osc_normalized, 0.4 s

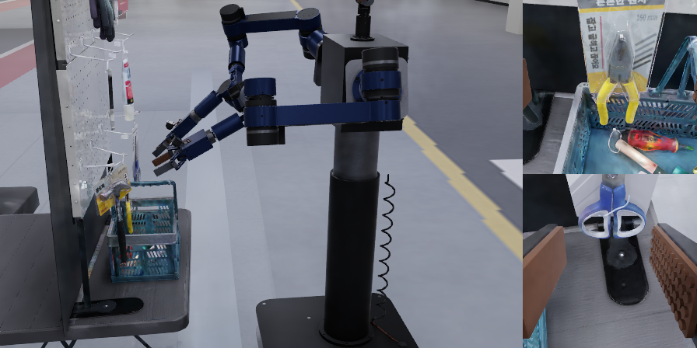R 590 -237 277, 72 -14 -68, -19 -98 0, 43. L 586 102 330, 88 9 -46, 10 -99 -1, 75. Base. Camera 471 1786 919, -11 -93 -34, -99 12 0

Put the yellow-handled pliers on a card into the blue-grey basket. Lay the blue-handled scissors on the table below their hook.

[0.046, -0.009, -0.026, -0.003, 0.000, 0.003, -0.14, 0.065, -0.007, -0.005, 0.001, 0.001, -0.004, -1.00, 0.000, 0.000, 0.000]
